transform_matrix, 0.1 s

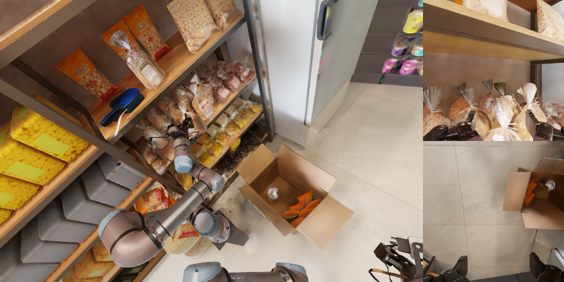R 369 -317 1105, 48 -1 -88, -1 100 -2, 88. L 308 641 1192, 55 83 0, 83 -55 0, 72. Camera 165 -101 1802, 18 60 -78, 67 -65 -35
right matrix: -0.876 -0.011 0.481 0.369 -0.020 1.000 -0.014 -0.317 -0.481 -0.022 -0.876 1.105; gripper: 0.088
left matrix: 0.000 0.832 0.554 0.308 0.003 -0.554 0.832 0.641 1.000 0.002 -0.003 1.192; gripper: 0.072

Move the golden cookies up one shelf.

left matrix: 0.000 0.808 0.589 0.290 0.002 -0.589 0.808 0.636 1.000 0.001 -0.001 1.162
